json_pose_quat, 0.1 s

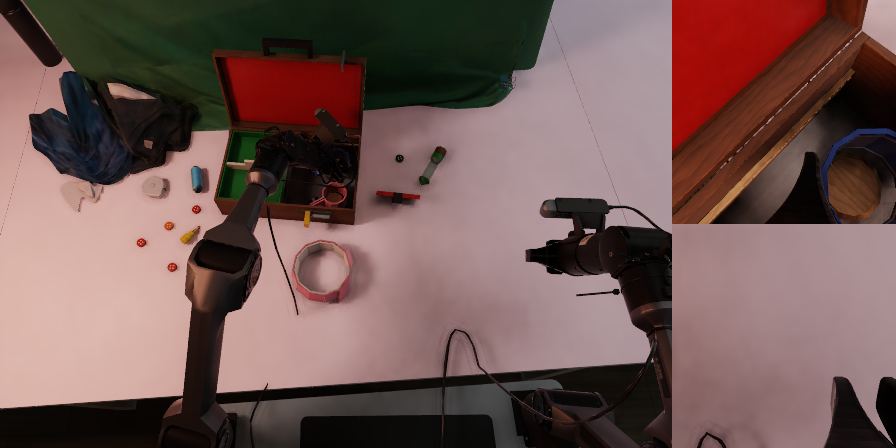R 243 -325 169, 30 -3 -95, -11 -99 0, 20. L 552 32 50, 36 -51 -78, -82 -57 -1, 54. Camera -2 56 903, 42 -1 -91, -7 -100 -2
{"right": {"position": [0.243, -0.325, 0.169], "rotation": [0.009, 0.986, -0.054, 0.154], "gripper": 0.020}, "left": {"position": [0.552, 0.032, 0.050], "rotation": [0.150, 0.836, -0.438, 0.294], "gripper": 0.054}}

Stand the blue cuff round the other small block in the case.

{"left": {"position": [0.553, 0.032, 0.043], "rotation": [0.150, 0.835, -0.438, 0.297], "gripper": 0.047}}
